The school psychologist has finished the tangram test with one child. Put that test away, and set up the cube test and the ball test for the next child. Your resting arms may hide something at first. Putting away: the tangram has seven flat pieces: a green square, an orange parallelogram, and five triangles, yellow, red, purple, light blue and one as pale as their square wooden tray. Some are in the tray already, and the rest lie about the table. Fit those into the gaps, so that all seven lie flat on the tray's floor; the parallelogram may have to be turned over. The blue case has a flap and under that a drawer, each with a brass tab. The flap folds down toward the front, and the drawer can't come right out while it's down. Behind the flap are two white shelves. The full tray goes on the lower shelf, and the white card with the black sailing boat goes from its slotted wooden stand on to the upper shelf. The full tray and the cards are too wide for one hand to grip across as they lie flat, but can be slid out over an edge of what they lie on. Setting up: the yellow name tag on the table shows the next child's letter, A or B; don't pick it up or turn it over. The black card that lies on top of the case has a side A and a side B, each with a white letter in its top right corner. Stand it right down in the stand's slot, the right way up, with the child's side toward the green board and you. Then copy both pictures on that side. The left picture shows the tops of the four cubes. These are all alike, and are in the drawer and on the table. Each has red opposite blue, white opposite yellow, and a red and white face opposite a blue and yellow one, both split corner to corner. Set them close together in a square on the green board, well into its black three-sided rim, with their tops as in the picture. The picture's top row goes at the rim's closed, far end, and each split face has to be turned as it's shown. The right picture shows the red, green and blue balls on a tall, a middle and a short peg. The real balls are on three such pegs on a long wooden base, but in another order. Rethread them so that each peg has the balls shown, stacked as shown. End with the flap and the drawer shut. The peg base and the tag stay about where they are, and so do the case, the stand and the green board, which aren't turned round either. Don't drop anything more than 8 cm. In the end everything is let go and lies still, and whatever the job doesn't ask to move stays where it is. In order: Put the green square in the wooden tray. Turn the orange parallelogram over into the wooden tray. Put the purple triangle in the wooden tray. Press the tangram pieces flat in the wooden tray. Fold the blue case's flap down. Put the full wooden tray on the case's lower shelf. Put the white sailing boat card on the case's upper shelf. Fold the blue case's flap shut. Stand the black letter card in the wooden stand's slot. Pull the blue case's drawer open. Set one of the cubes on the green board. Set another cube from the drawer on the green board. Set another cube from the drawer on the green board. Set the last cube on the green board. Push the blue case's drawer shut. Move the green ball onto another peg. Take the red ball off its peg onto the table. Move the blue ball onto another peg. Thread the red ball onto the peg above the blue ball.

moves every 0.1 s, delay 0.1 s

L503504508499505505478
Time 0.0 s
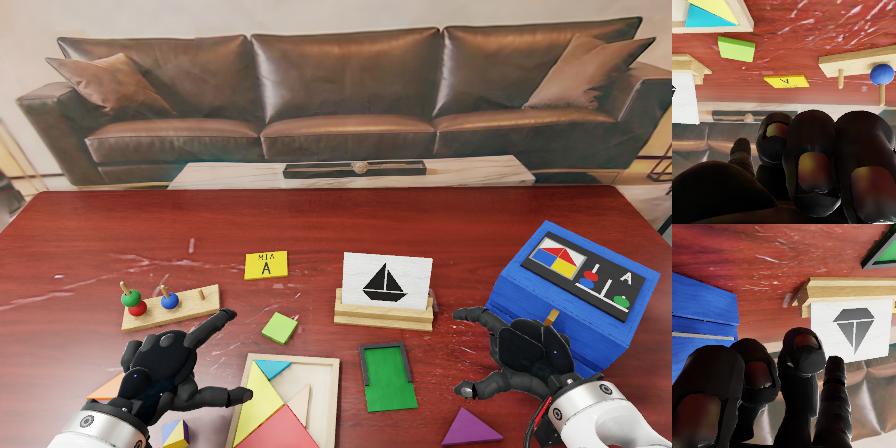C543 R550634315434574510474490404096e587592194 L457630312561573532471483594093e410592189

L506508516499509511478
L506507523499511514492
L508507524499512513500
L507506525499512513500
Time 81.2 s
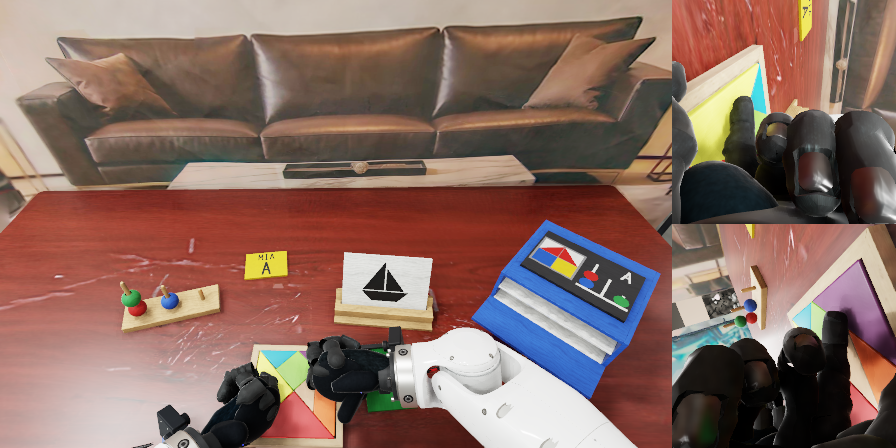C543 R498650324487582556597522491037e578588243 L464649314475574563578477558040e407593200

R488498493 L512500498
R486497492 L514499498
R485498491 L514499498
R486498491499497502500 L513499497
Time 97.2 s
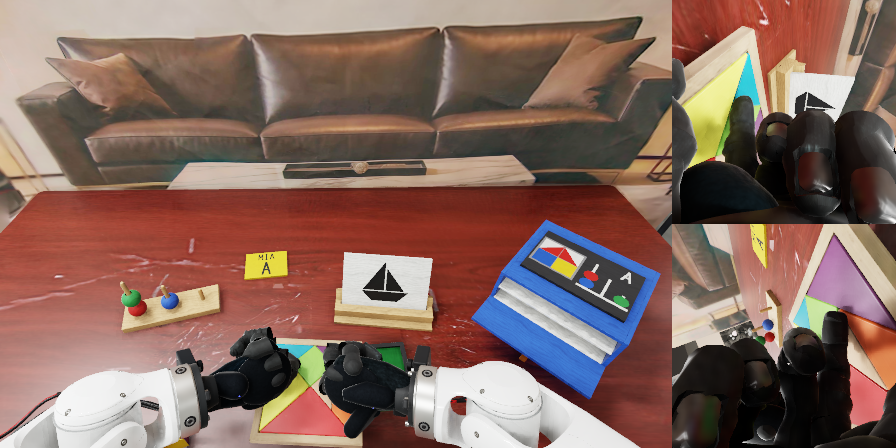C543 R506642316497584554592523469040e590588228 L475641320504586550589473538040e402590217

R517485495500502502500 L539485497500506497500
R520484495500502502500 L542484498501506497500
R522484494501502503500 L544483498501506497500
R523485494501502502500 L546483497500506497500
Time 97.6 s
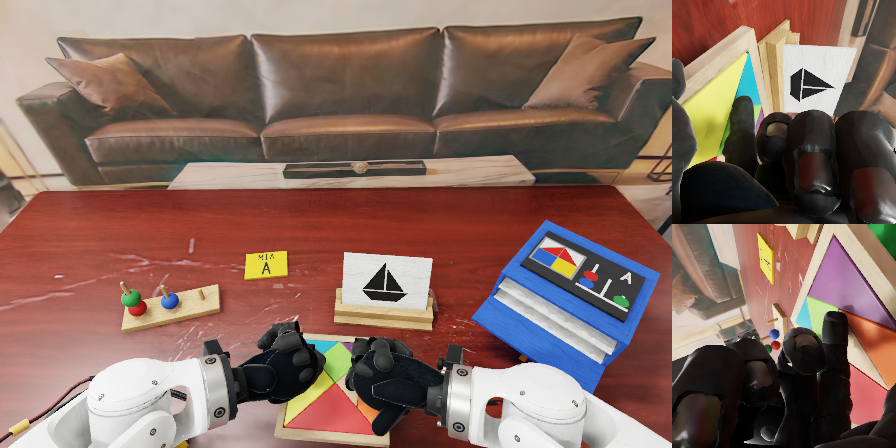C543 R517638316500584554590523464040e597584224 L485638320507586550590473534040e407592221

R523485494500503502500 L545483497500507497500
R523485495500503502500 L546483498501507497500
R523486495501502502500 L546485497501506497500
R523487494501502502500 L545486497500506498500
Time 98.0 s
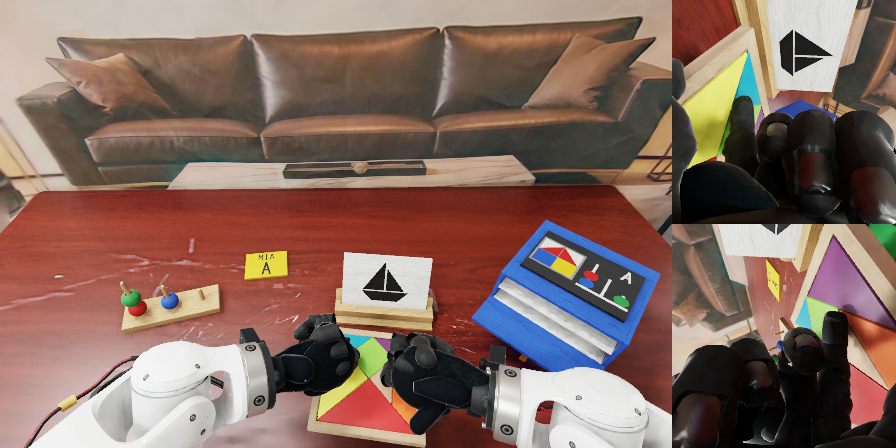C543 R531634315503584554588523458040e605578218 L500633321510586550592473528040e414594227

R522488494501502502500 L545487496500507498500
R522489495501502502500 L545487497500507497500
R522490495501502502500 L545488496500506497500
R522490494501502502500 L545489495500506497500
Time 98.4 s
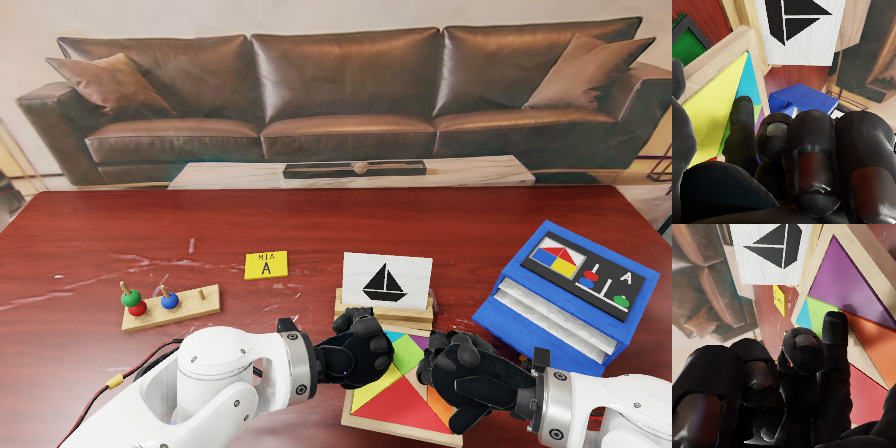C543 R542631314506584554586523454040e610573214 L511631322512586549593473523040e420595232

R522491494500502502500 L545490495500507497500
R522493495500502502500 L545491495499507498500
R523493495501502502500 L546492495499507498500
R524495495501503502500 L546492494500507497500
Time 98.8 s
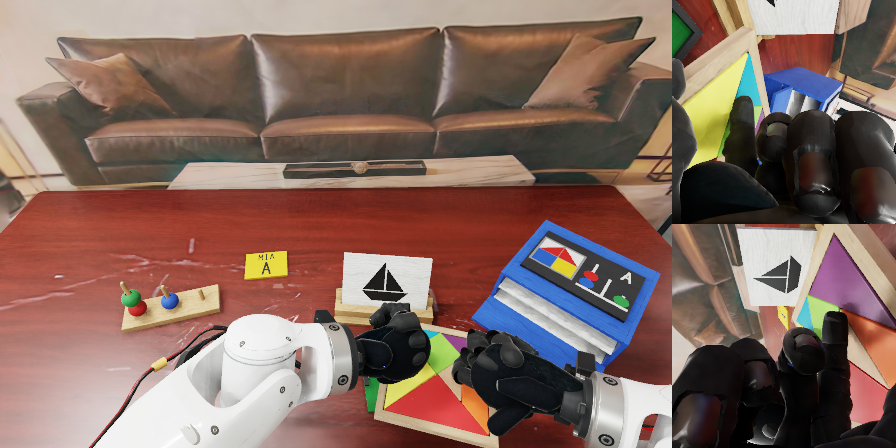C543 R554630312508584553583523450040e614566211 L524630323515586548595473519040e428595238

R524496496501503502500 L546492493500507497500
R524497496501502502500 L546493493500507498500
R524497496501502501500 L547492493500507498500
R522497496500503501500 L545492493500507497500
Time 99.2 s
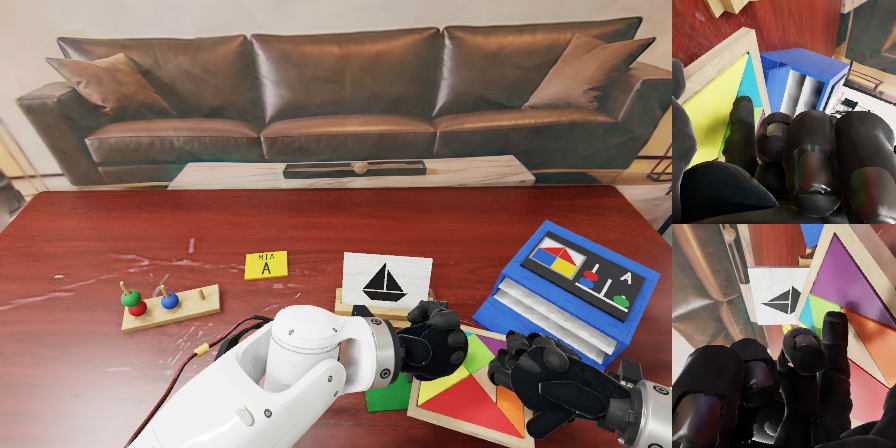C543 R567629311511584553580524445040e617561208 L537630323517587547596474513040e437594243

R518497497 L540491493500506497500
R513497497501501502500 L534492492500505497500
R509496498 L530492492500505497500
R506497498501500501500 L527492492500505498500e512493509
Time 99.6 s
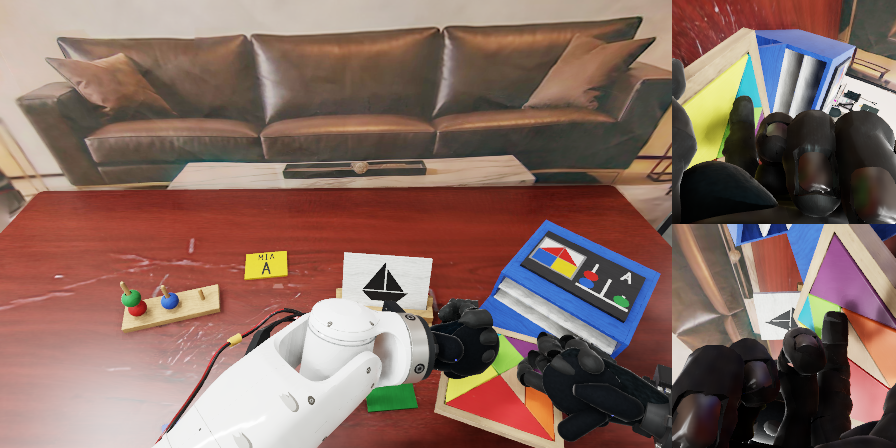C543 R576629310513584552578524442040e619557207 L547630324520586546596473510040e445592247

R504496499 L524492492500505498500
R501496499501500502500 L522492492500504498500
R499496500 L519492491500504497500
R499496500 L519492491500504497500
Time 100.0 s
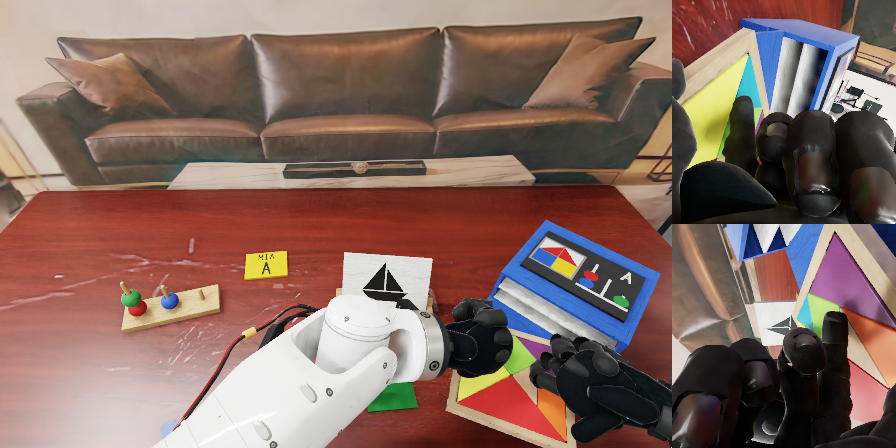C543 R580630310514584552577524441040e620555207 L551630324520586546596473508040e447590249

R500495500 L519492491500504498500
R500495500501500502500 L520492491500504498500
R499495500 L519493491499504498500
R496496500 L516493491499503497500
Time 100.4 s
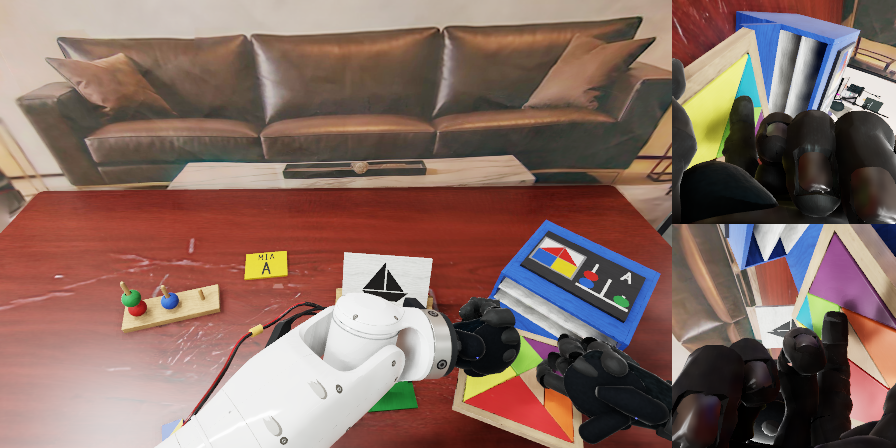C543 R582630309515584552576524440040e620554207 L554630324521586546596473507040e449590250

R495495500 L514493491500503497500
R494495500 L513493491500503497500
R493496500 L512494490499503498500
R493496500 L512494490499503498500
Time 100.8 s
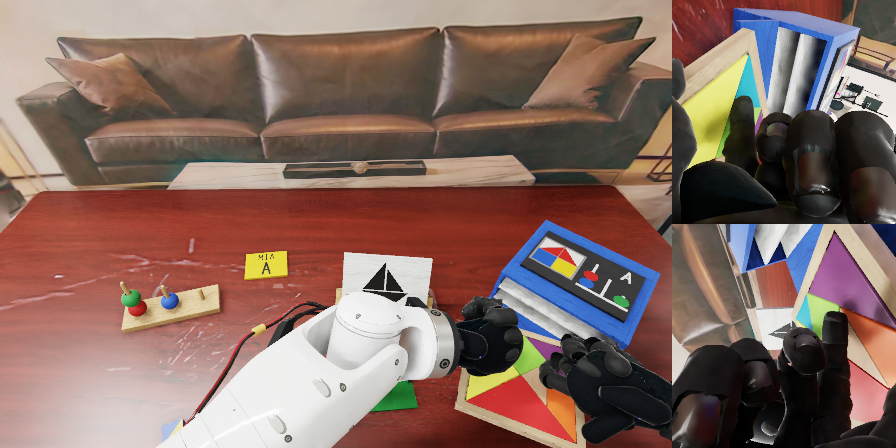C543 R583630309515584552576524440040e620554207 L554629324521586546596473506040e450589251

R493496500 L512493491500503498500
R493496500 L512493491500503498500
R493496500 L512493491500503498500
R495496502 L515493493500503498500
R498496504 L517493495500503498500
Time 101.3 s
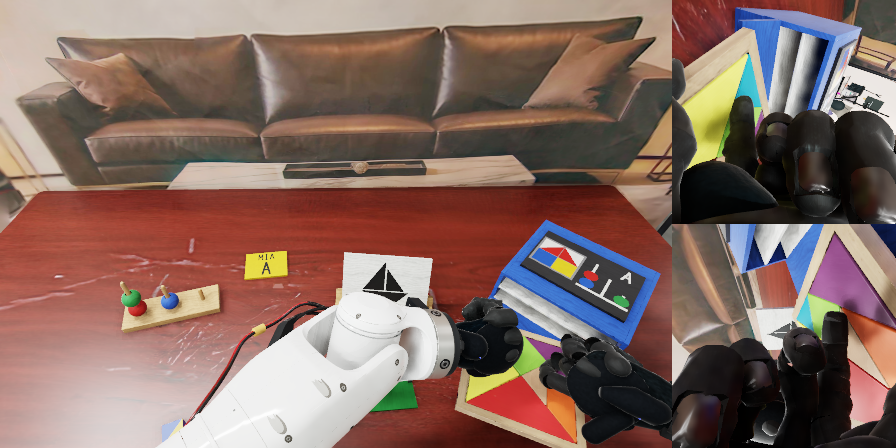C543 R583630309515584552576524440040e620554207 L554630324521586546596473506040e451589251

R501496507 L520493498500503498500
R502496509 L522493500500503498500
R503496510502500502500 L523492500500503498500
R503496510502500503500 L523492500500503499500
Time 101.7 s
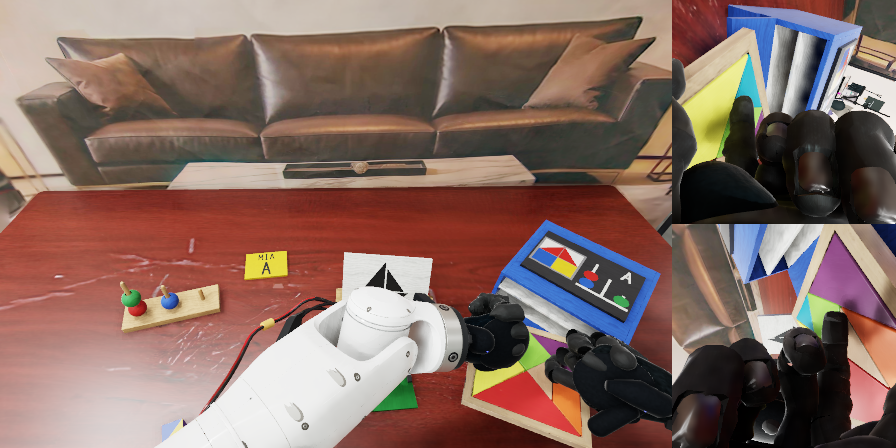C543 R586630312515584552576524439040e619556208 L558630327521587545596473506040e454587253

R504497509502499503500 L523492500501503499500
R504496510502499502500 L524492500501504498500
R503496510 L523492500500504498500
R503496510501499503500 L523492501500503499500
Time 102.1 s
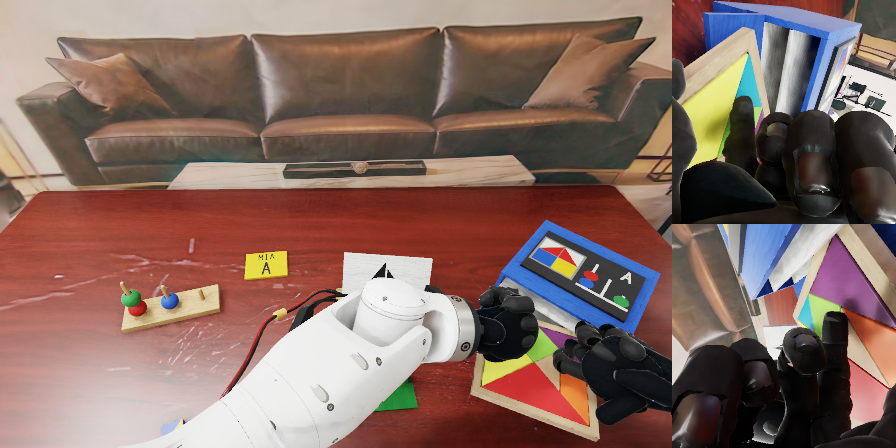C543 R590630315514584552575525439040e618559209 L562630330521586546596474505040e460583256

R503496509502499503500 L523492500500503499500
R501497508502499502500 L521492499501503499500
R499497507 L519492498501503499500
R498497506 L518493497500503498500
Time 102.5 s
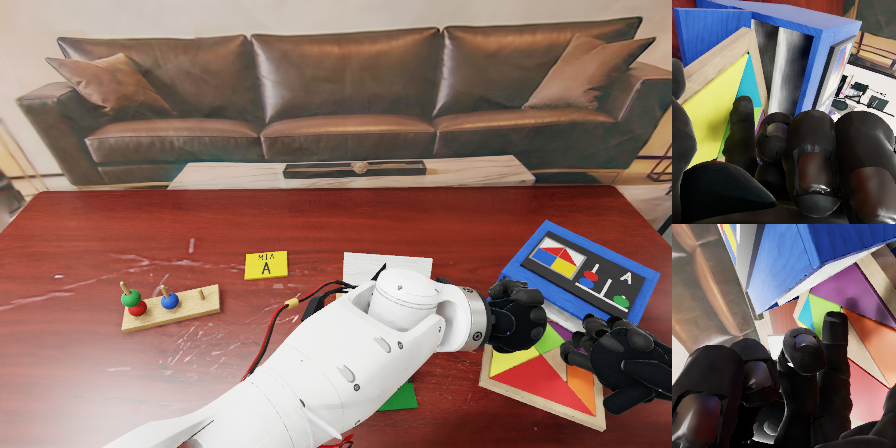C543 R594630318514584553575526439040e617561211 L566630333520587546597475505040e466578258

R497498505 L517494496500503498500
R496498504501499503500 L515494495
R494500503501499503500 L514495494
R493502502 L513498493
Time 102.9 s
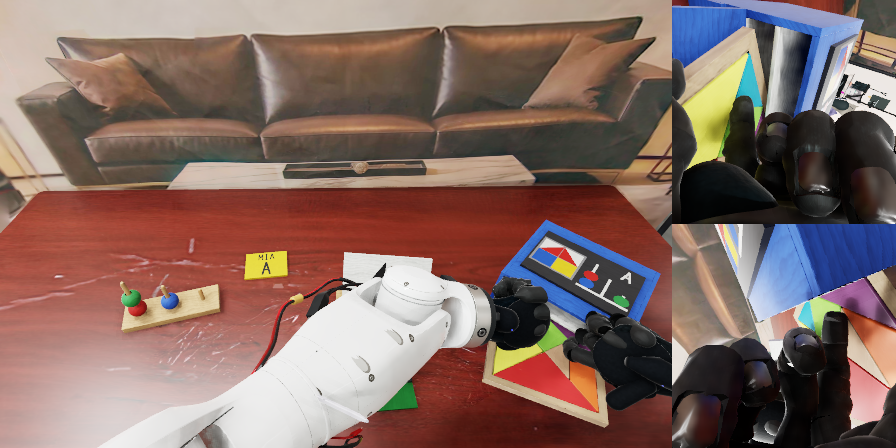C543 R596631319514584552574526438040e616563212 L568631334520586546597475504040e470574259

R492501501 L512496493
R492498501 L512494492
R492496502 L511493492
R492496502 L511493492
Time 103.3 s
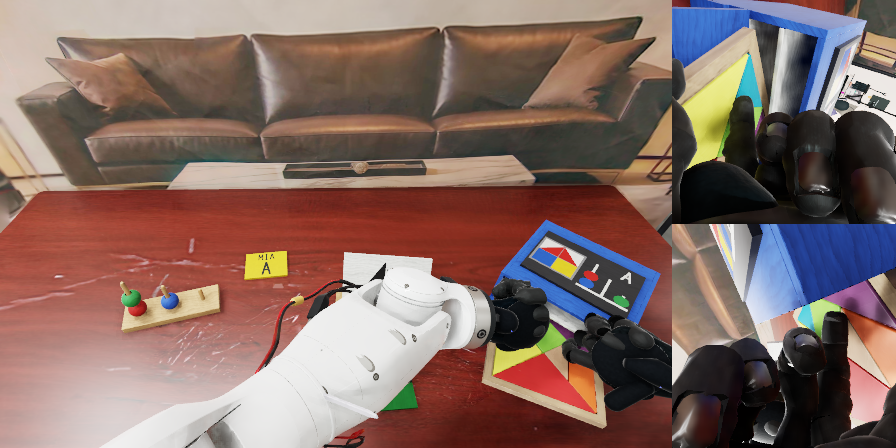C543 R596632319514584552574526438040e616564213 L568632334520587546597475504040e471574259

R491496501 L511493492
R491496501 L511493492
R491497501 L511493492
R491496501 L511493492
R495496499501499501500 L507494494500502498500
R499497497 L502495496499502497500
R503497496501498500500 L498497498499502497500
R506498496500499499500 L494499501499501497500
R508495491 L490497499
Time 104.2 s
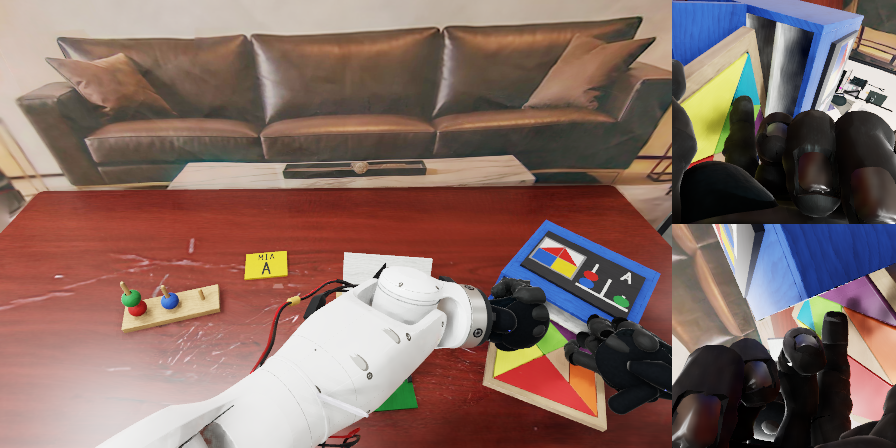C543 R597632318513584553575527440040e616563212 L568631334524586545596472502040e469575259

R505492485 L486495495
R501495488 L490497495
R498496490 L492497494
R498495490 L492496493
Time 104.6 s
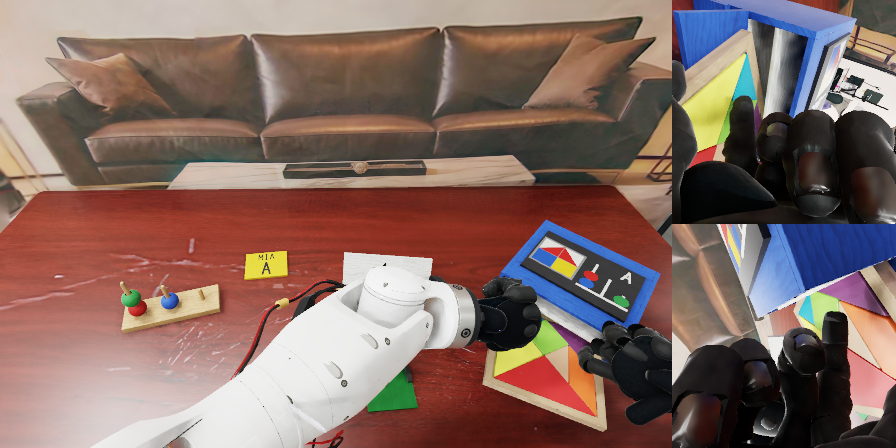C543 R599630314514584553575526439040e618558209 L564629332525586545596471502040e463579258

R498494490 L493495492e483507499
R498496492 L494497494e486504500
R498496493 L494499495
R499497494 L495498495
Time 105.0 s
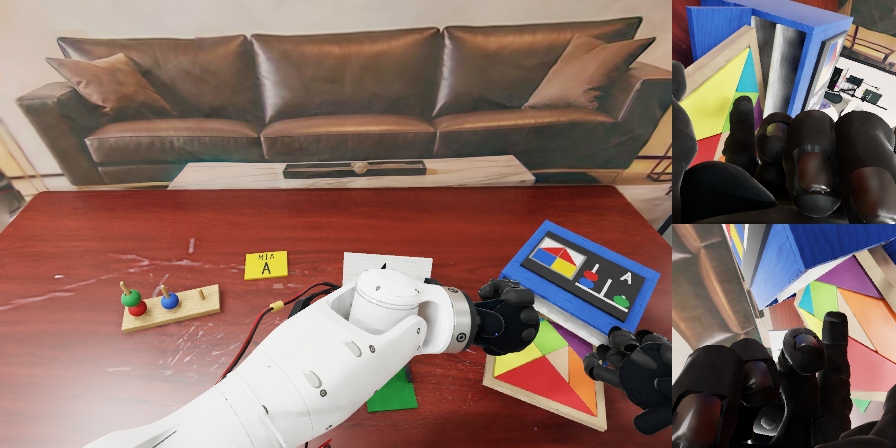C543 R598628311514584553575526439040e620554208 L561627330525586545596471503040e457582257

R498497494 L496498494
R498496494 L496497494
R498497495 L497498496
R499499497 L499500499
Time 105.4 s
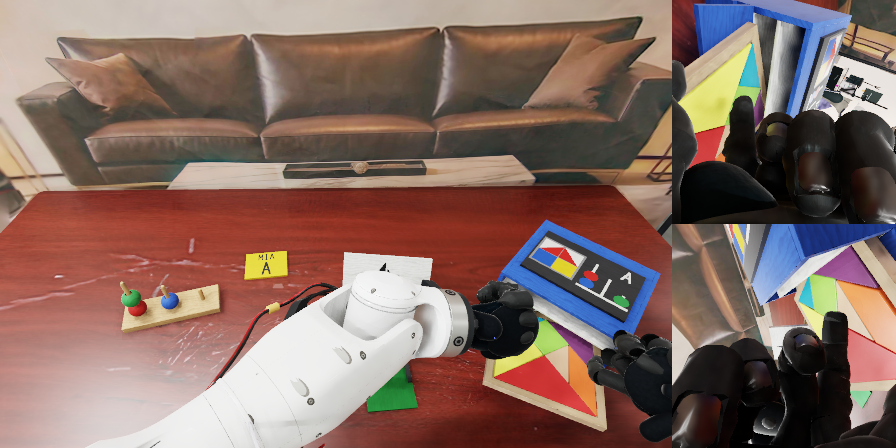C543 R598627309514584553575526439040e621551207 L560625328525586545596471502040e455584256

hold
hold
hold
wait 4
R489490499502499498520
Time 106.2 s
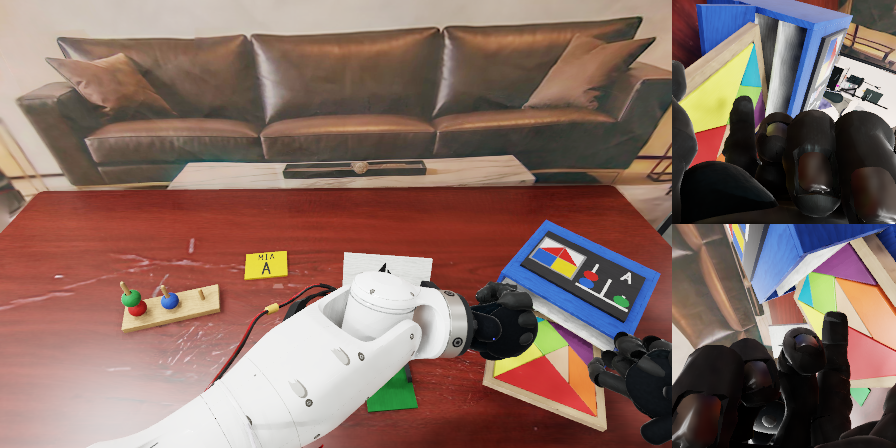C543 R598626308514584553575526439040e622549207 L560626328525586544596471503040e454584256

R477480499504499496520
R470476497505498496509
R466484494505498496500 L486499497498497498500
R464491493505498495500 L473499494496494497500
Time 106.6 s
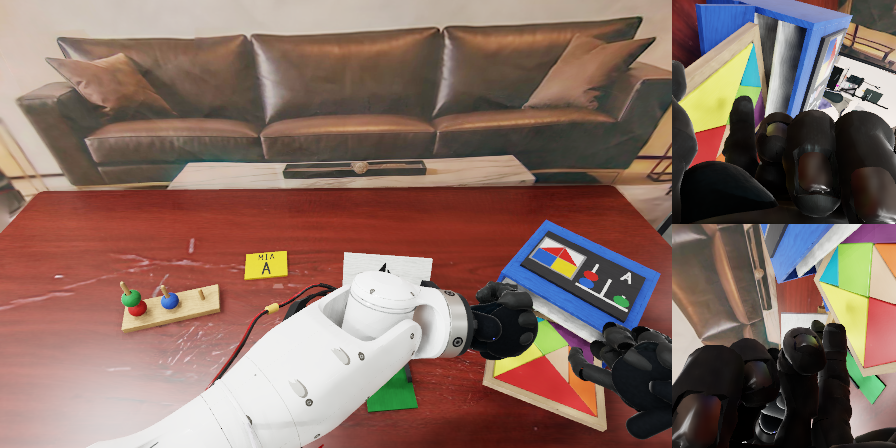C543 R589619309518579559576526441058e623540208 L559625327525586544596471503040e453585256

R462493493506498495500 L465503493495492497500
R462499495506498496500 L465504493495492497500
R462506495506498496500 L465502492495492497500
R462508496507499497500 L465502492495492498500
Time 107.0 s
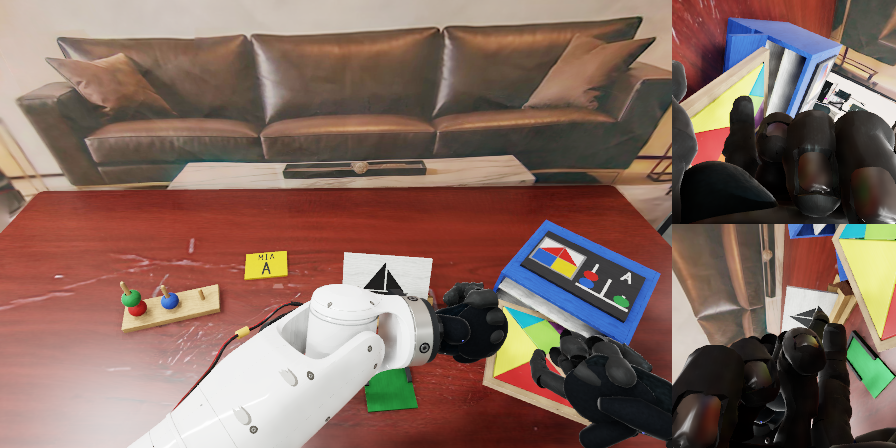C543 R575617307522572566580525446058e623539208 L547624325525588542593467515040e443591249

R466513498506500497500 L464502491495492498500
R469520499505500498500 L464502491495491497500
R473522499505500498500 L465503492495491497500
R486520502 L465503491494492497500
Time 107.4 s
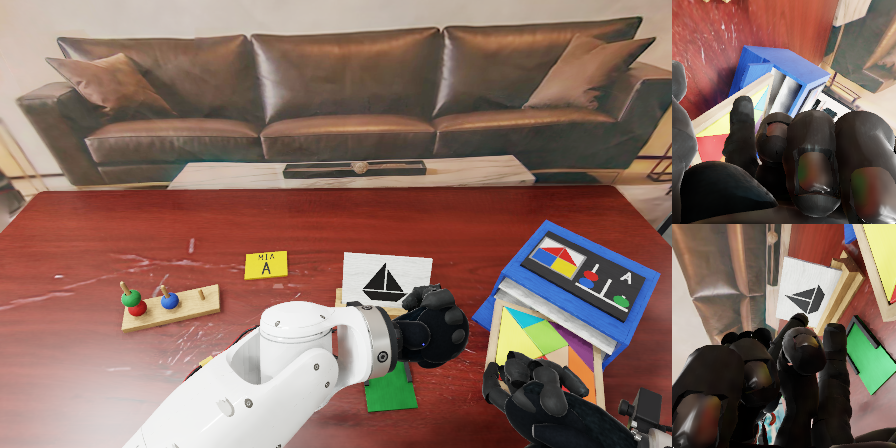C543 R562623305525564573582525449058e620554203 L534624323524589539589464528040e434595240

R497518505 L463502491494492497500
R502514506 L466502492495492498500
R503509506 L466503491495492498500
R503504507 L465502491495491497500
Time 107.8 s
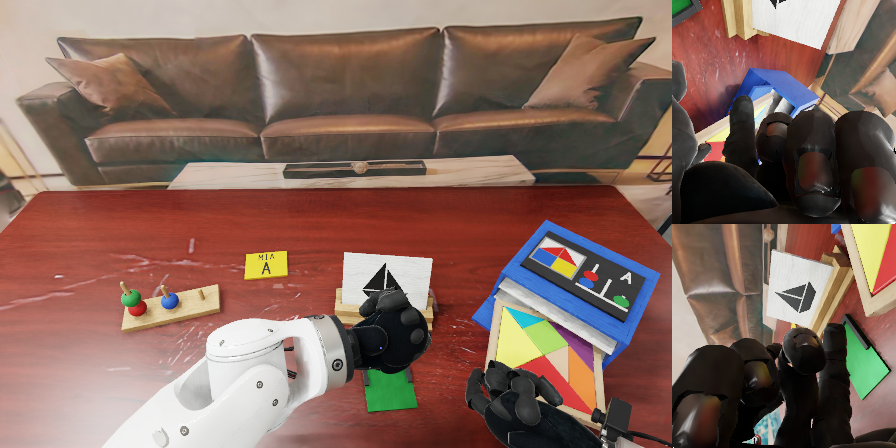C543 R560630307526563573582526449058e616563203 L521623320524591534583463541040e427598231

R503502507 L467502492495492498500
R504501511 L481502494497496499500
R505501514 L494502497
R506499517 L499502498
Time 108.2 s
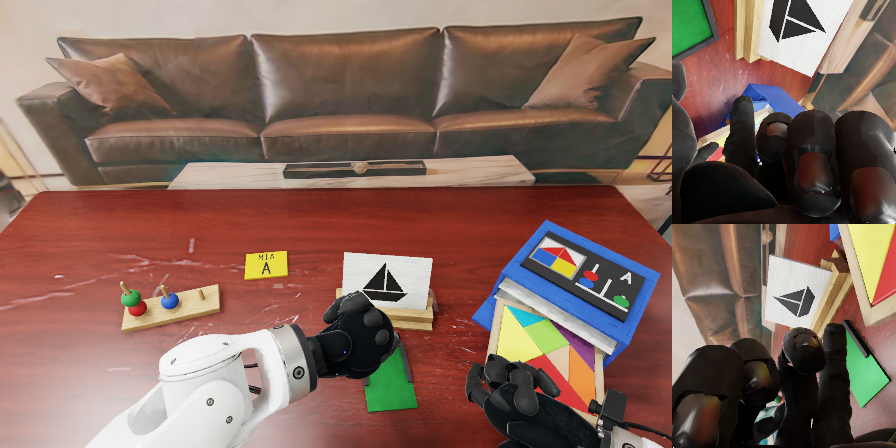C543 R561630311525563573582526449058e615565204 L511623318523592532578463550040e422599224

R506500517
R506499518
R506499517
R506499517
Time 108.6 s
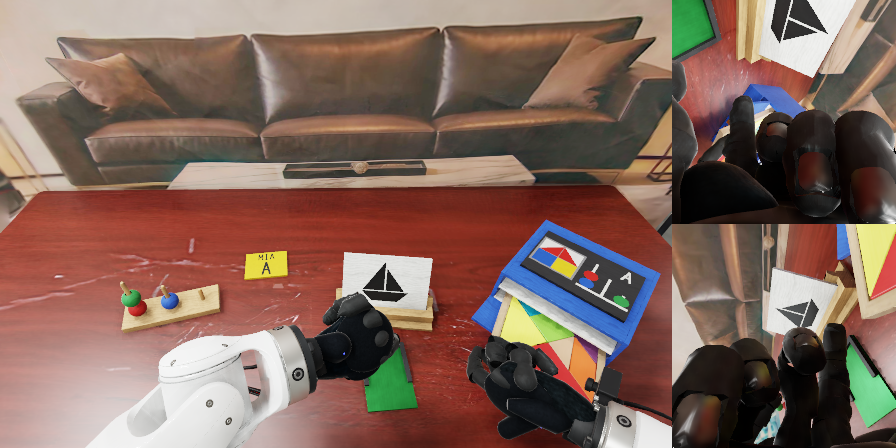C543 R563630317526563573582526449058e613568207 L511624318523592532578463550040e422599224

R506500517
R506500516
R506500513
R505500511
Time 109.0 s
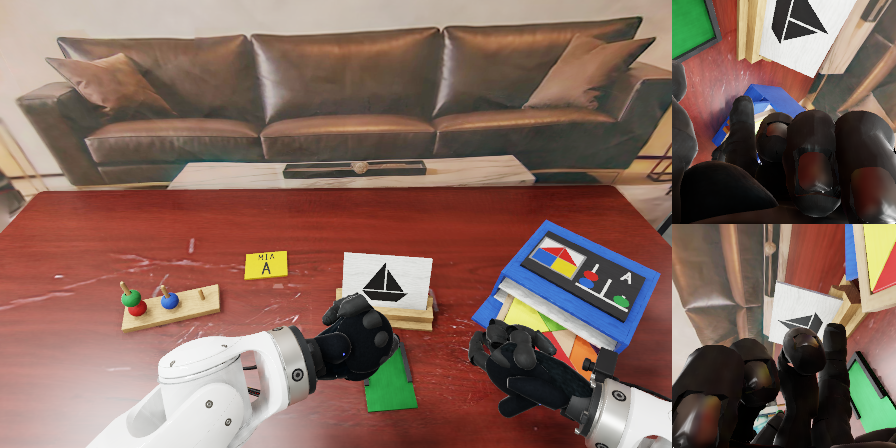C543 R565630322526563573582526449058e612570210 L511624318523592532578463550040e422599224

R503501506
R502501505
R502501506
R503501507
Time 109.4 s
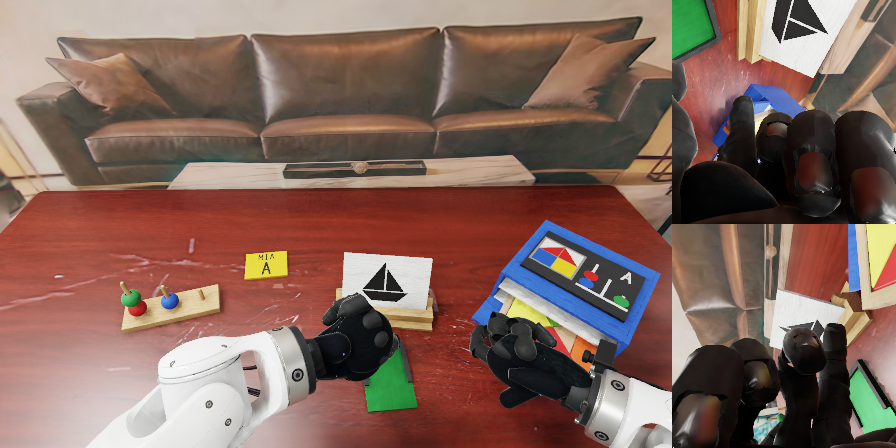C543 R566630325526563573582526449058e611571211 L511624318523592532578463550040e422599224

R504500507
R503501507
R502501505
R501501502
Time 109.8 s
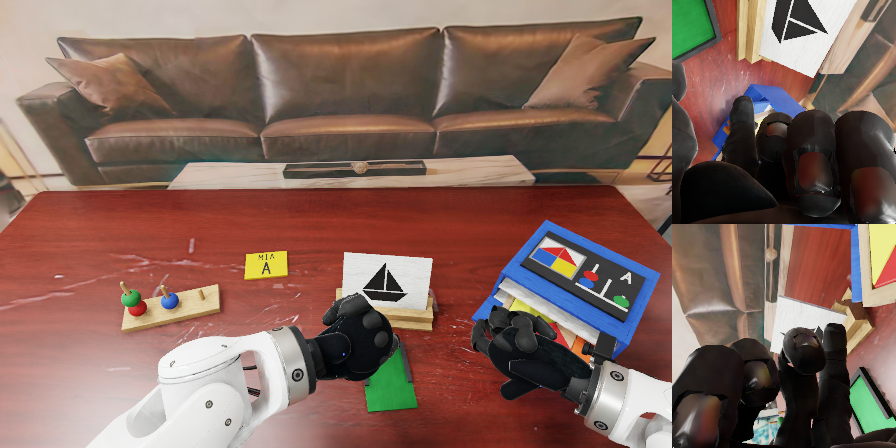C543 R567630327526563573582526449058e611572213 L511624318523592532578463550040e422599224

hold
hold
R505501506
R510500512
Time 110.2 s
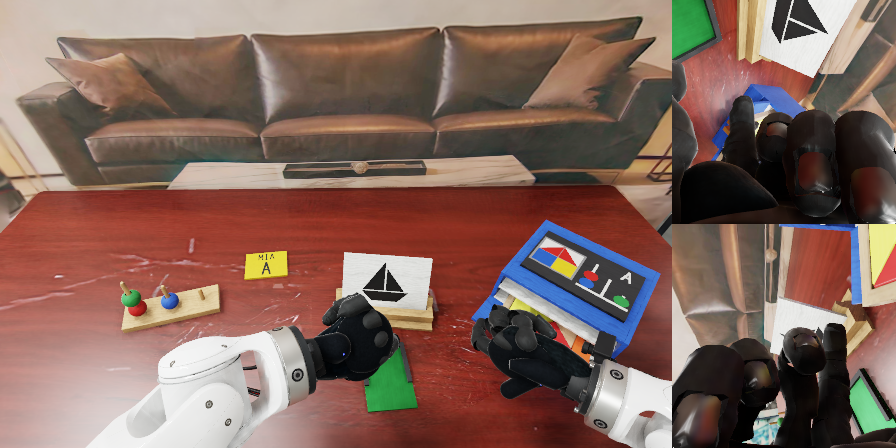C543 R567630328526563573582526449058e610573214 L511624318523592532578463550040e422599224

R514499516
R514499517
R514499516
R513499515
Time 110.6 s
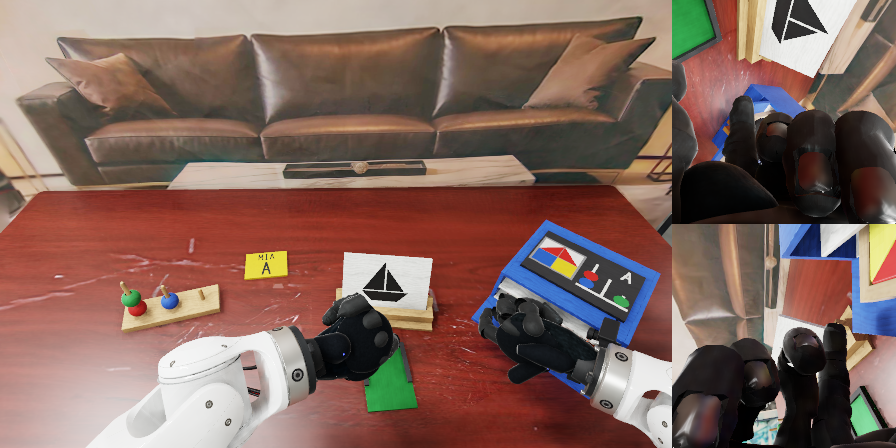C543 R572630334526563573582525449058e609574217 L511624318523592532578463550040e422599224

R508500509
R507500508
R507500508
R508499509
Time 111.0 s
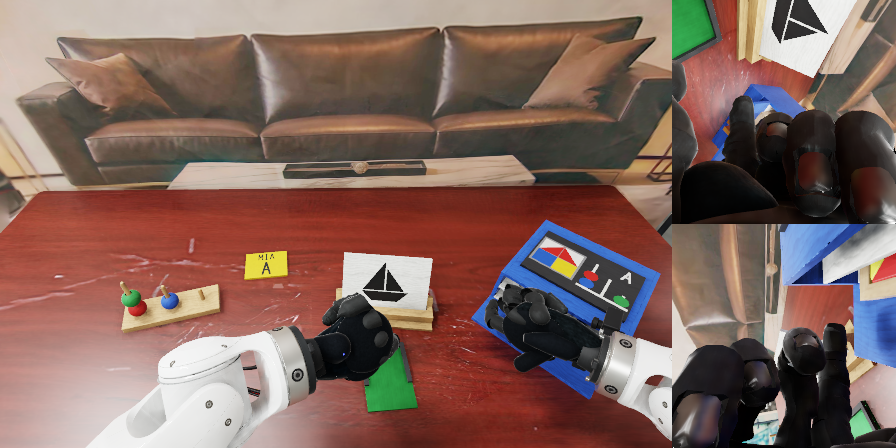C543 R575630337526563573582526449058e608575220 L511624318523592532578463550040e422599224

R505500506
R504500504
R504500504
R505500505
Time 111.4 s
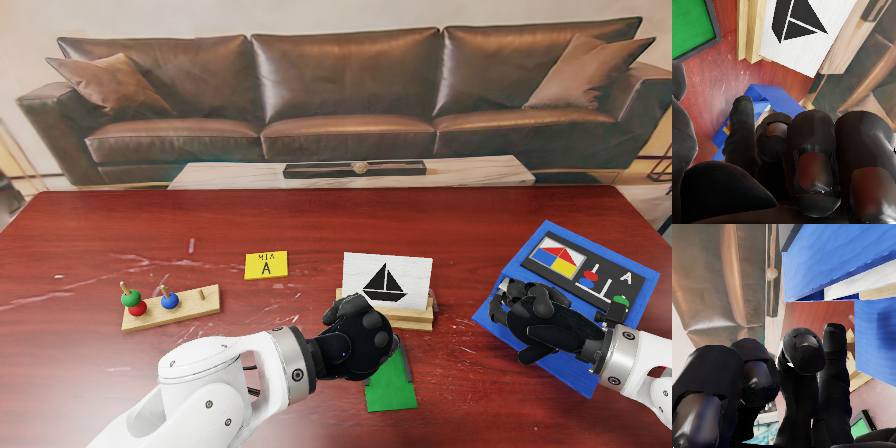C543 R578630340526563573582526449058e607575222 L511624318523592532578463550040e422599224

R505500506
R505500506
R503500504
R502500502
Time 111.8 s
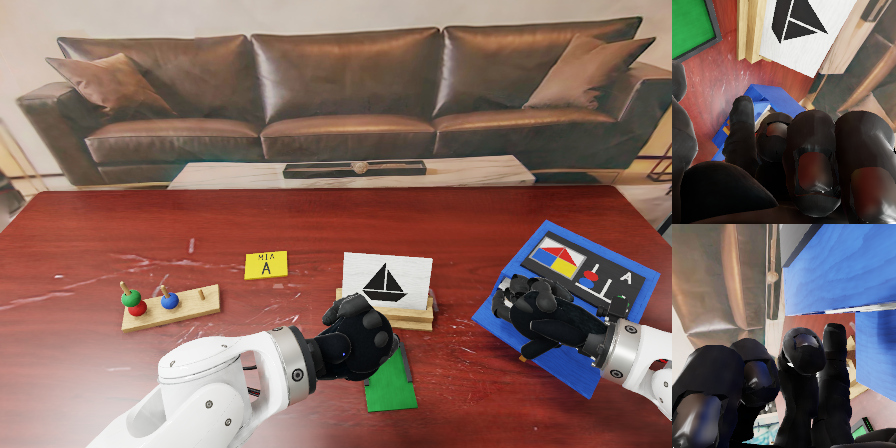C543 R579630342526563573582526449058e606575224 L511624318523592532578463550040e422599224

hold
hold
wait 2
R494499494
R489498489
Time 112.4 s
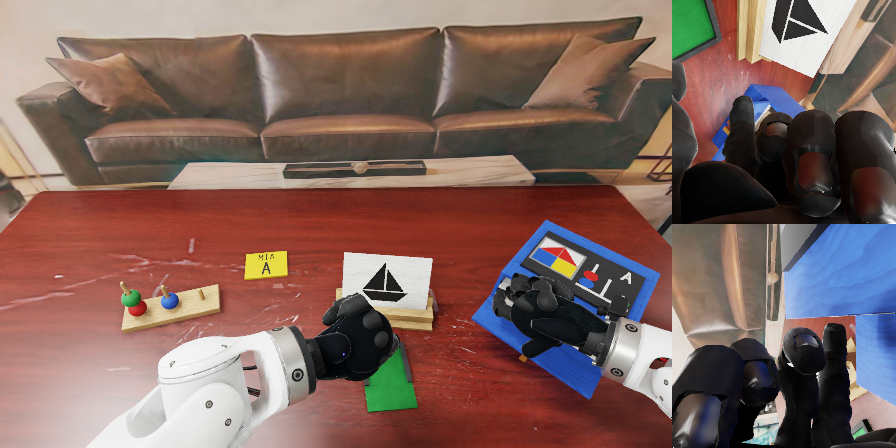C543 R579630342526563573582525449058e606575223 L511624318523592532578463550040e422599224

R490499489
R491488491
R491476490
R493481494
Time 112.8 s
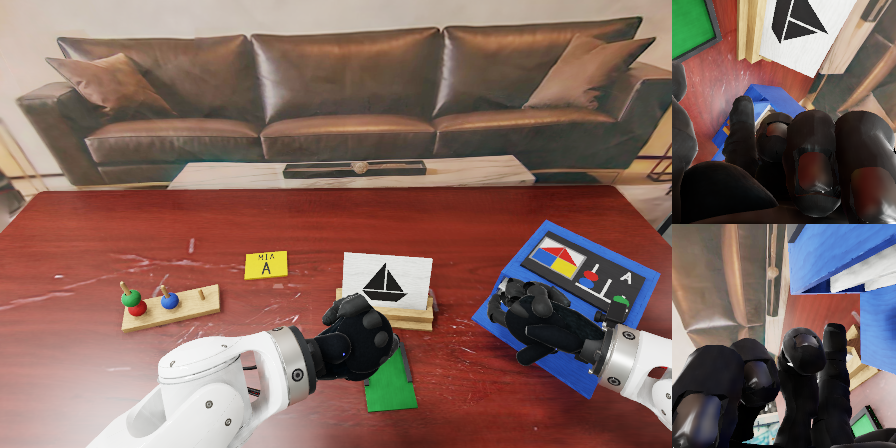C543 R576627338526563573582525449058e608574220 L511624318523592532578463550040e422599224

R497494497
hold
hold
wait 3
R489492505496506502466
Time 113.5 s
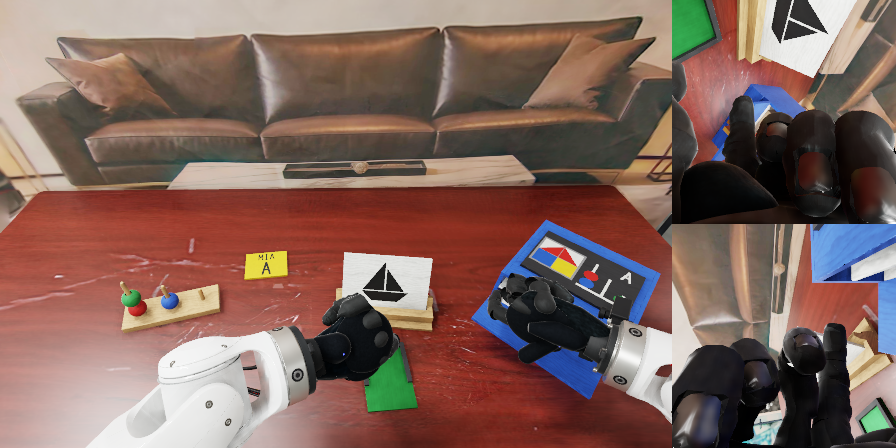C543 R574623337526563573582526449058e610572219 L511624318523592532578463550040e422599224

R478484510491512503466
R469478513490513505488
R469478514491513505500
R470481515491513505500
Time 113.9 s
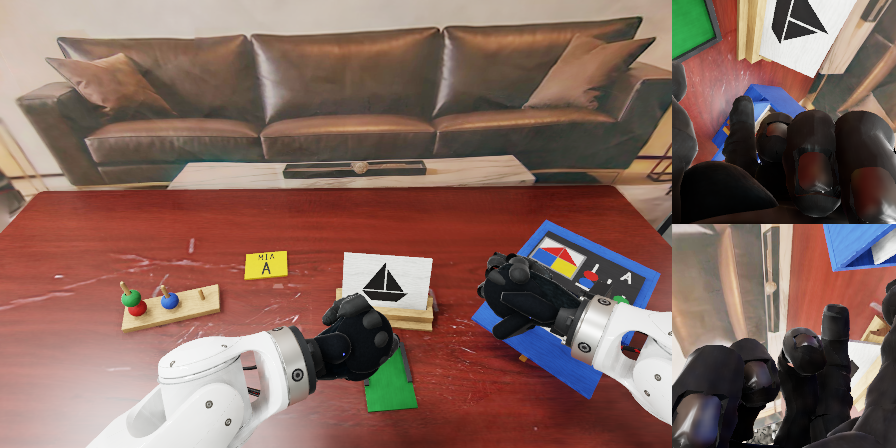C543 R567619340535574558570520432023e608574221 L511624318523592532578463550040e422599224

R469484515491512505500
R470487516491513505500
R470488515491513505500
R470490515491513505500
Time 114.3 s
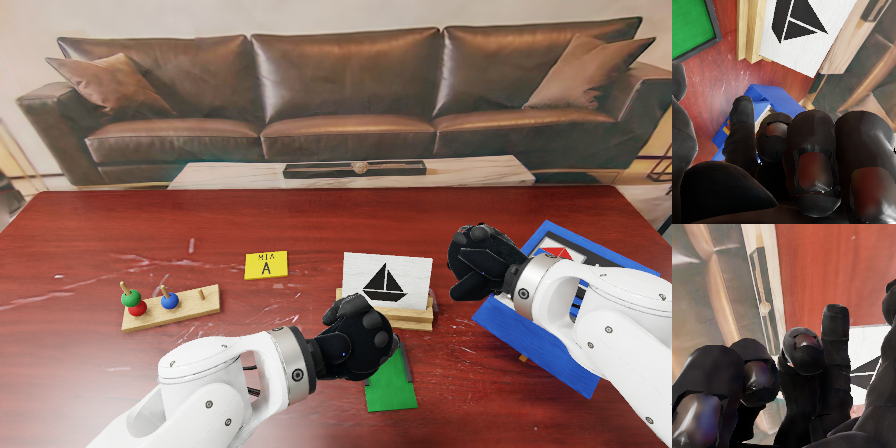C543 R557615345540583538554512417023e599581229 L511624318523592532578463550040e422599224

R470491516491514505500
R471495516490514505500
R471497516490514505500
R472498516490514505500
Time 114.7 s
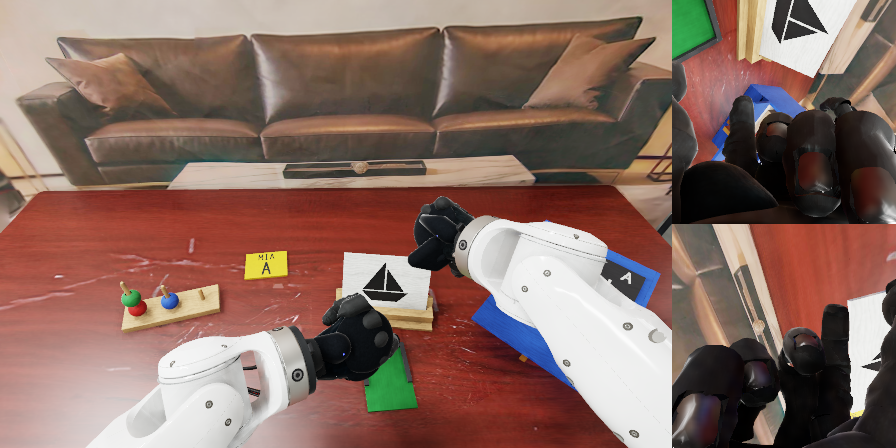C543 R546614351540590516535501406023e584586240 L511624318523592532578463550040e422599224

R471500515489514505500
R472502515489514505500
R471504516490514505500
R474506515490513504500
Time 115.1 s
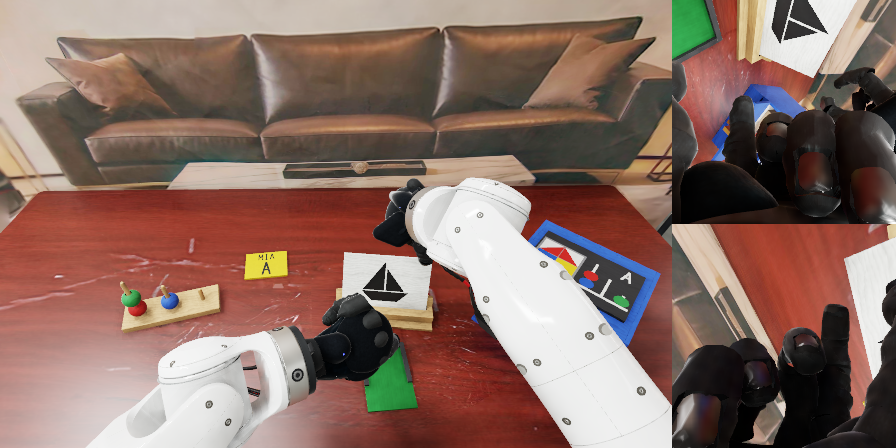C543 R535615356536593493515487402023e566586251 L511624318523592532578463550040e422599224

R477507512491511503500
R482506510493509503500
R486506508495507502500
R490505507496505502500
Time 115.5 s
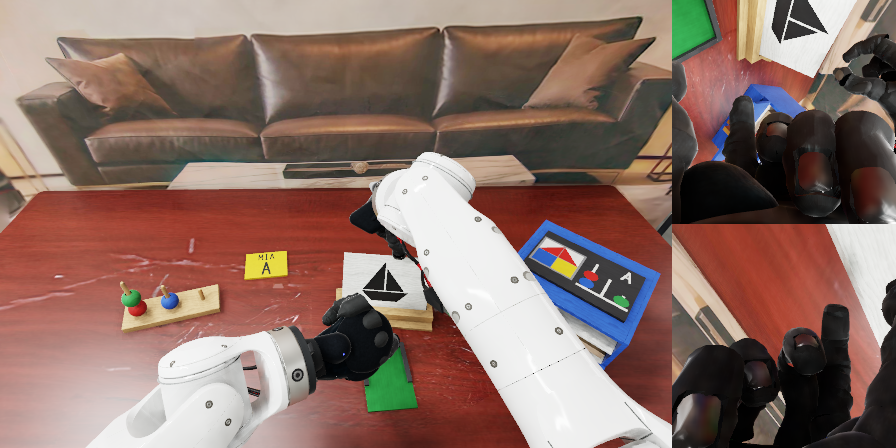C543 R526618360529593477501476403023e554580260 L511624318523592532578463550040e422599224

R491504505497504501500
R493503504498504501500
R493503504498503501500
R495503504497503501500
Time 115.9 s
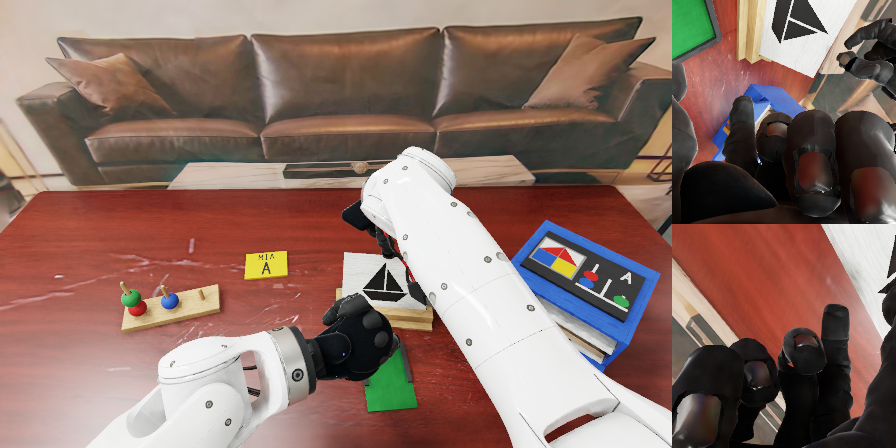C543 R523621362526592472496472404023e549577263 L511624318523592532578463550040e422599224

R495502504498503501500
R494502504498503501500
R495501502
R497499502
